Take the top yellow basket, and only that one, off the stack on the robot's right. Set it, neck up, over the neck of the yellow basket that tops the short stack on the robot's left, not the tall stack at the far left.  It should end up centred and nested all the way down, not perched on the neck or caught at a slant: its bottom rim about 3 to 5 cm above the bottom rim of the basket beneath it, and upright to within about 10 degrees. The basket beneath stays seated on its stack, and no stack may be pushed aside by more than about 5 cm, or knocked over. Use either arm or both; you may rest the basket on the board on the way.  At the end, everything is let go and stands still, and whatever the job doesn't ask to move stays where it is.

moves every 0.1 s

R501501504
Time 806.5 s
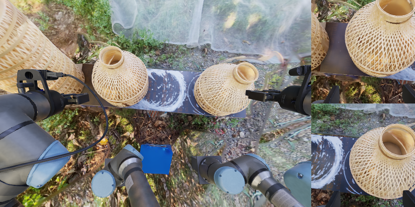C574 R602617294497587549600502504088 L424619291497587548600502503087

R504505515501500500500
R510511531503500500500
R519518545505500500500
R529525553506501499500
R540530556507501498500
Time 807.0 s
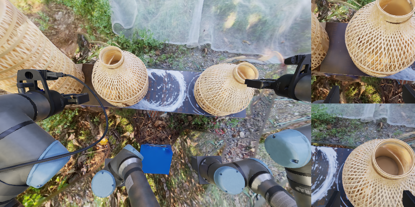C574 R610624311497584555600501504088 L424619291497588548600502503087

R550534553508501497500
R557536547508500497500
R559536538507500496500
R554532528506501496500
R545526518505501496500
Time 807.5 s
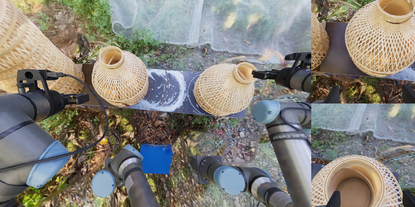C574 R635638329502577564600495502088 L424619291497588548600502503087

R529517509503501498500
R513508503
R503503501
hold
hold
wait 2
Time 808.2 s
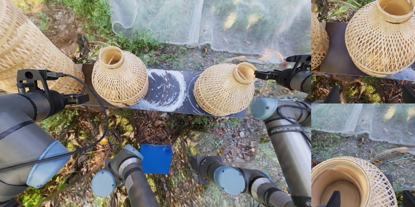C574 R640642331504576565600494502088 L424619291497588548600502503087

R501505502500500500481
R501509504500500500481
R501513506500500500467
R501512507500500500484
R500508505500500500486
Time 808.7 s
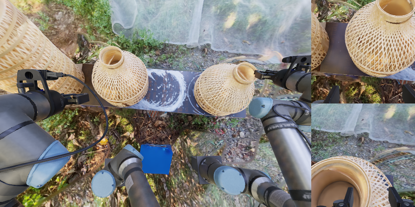C574 R640646333504575565600494502054 L424619291497588548600502503087

R500507504500500500486
R500508504500500500486
R501509504500500500487
R500508504500500500485
R500507504500500500485
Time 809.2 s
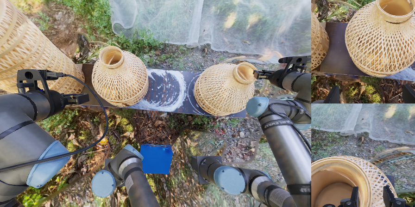C574 R641649335504575566600494502032 L424619291497588548600502503087

R500508504500500500486
R500505503
R500504502500500500475
R500503502500500500475
R500502502500500500477
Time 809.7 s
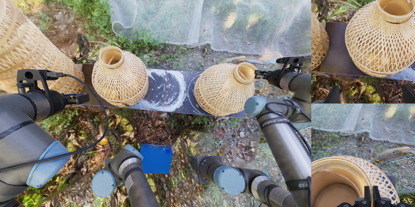C574 R641651336504575566600494502007 L424619291497588548600502503087

R500502501500500500493
R500496500500500500494
R500491500500500500494
R500486500
R501482501
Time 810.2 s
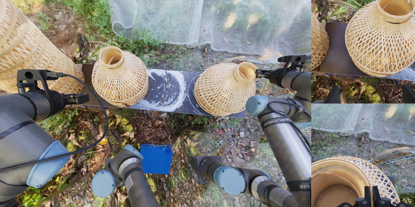C574 R641649336504576565600494502006 L424619291497588548600502503087

R501487500
R500493500
R500498500
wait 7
R497489502
R490462506500498499494
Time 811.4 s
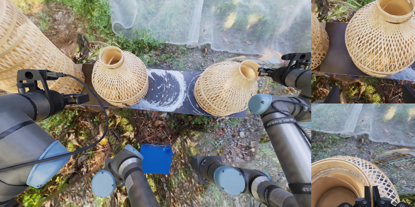C574 R640644337504575566600493502006 L424619291497588548600502503087

R481428507501497498494
R474403502501496498494
R471396492501496498494
R474406485501496498494
R482436485501497498494
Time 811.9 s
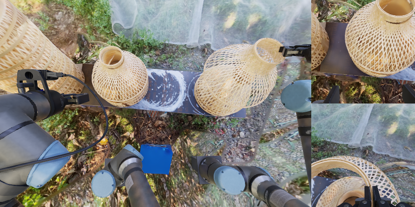C574 R629603335502574567599490508006 L424619291497588548600502503087

R492471492
R498494498
hold
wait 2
R493499506500499500494
R472492522500496500494
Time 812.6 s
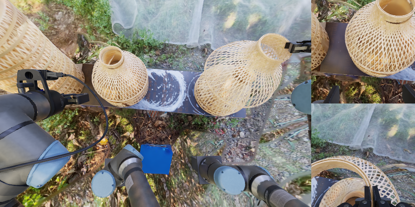C574 R626598335501574567599489510006 L424619291497588548600502503087

R440482544499491501494
R404475562499486501494
R370471570499482500494
R407482545500487500494
R390483539500486500494
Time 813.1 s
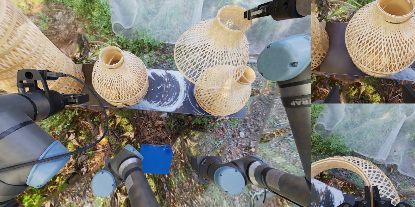C574 R584588359487574566595490530006 L424619291497588548600502503087

R361484533499484500494
R373484529500486500494
R371489514499486500494
R357491501500485500494
R371491498500486500494
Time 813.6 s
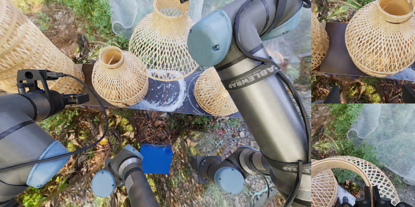C574 R521581367471575560585491552006 L424619291497588548600502503087

R385497486500488500494
R390499478499489500494
R370497469500486500494
R422501477500492500494
R466501489500496500494
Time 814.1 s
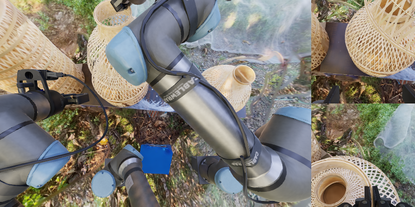C574 R476580358462575555575491565006 L424619291497588548600502503087

R492501498
hold
hold
hold
R495510503
R481534509500500501494
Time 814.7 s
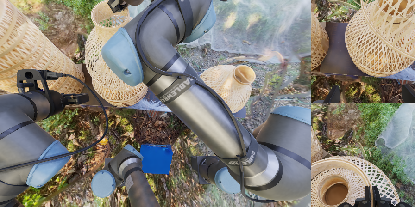C574 R474582358461575554575491566006 L424619291497588548600502503087

R464566515499500502494
R454591516
R456598512498500502494
R465589506499500502494
R479561502
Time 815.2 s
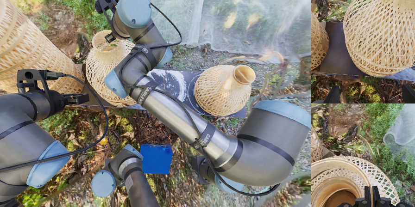C574 R457619364459574553575494566006 L424619291497588548600502503087

R490529500
R498507500
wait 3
R499503500
R499505500
R499506500
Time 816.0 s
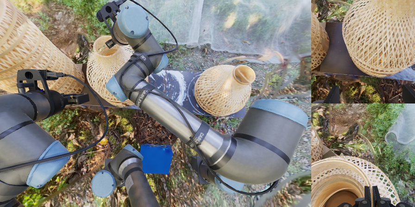C574 R456625364459574553575495566006 L424619291497588548600502503087

R500506500
R500506500
R500505500
R500504500
R499504500
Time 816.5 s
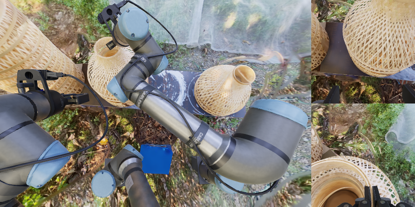C574 R456627364459574553575495566006 L424619291497588548600502503087

R499504500
R499504500
R500504500
R500504500
R500504500
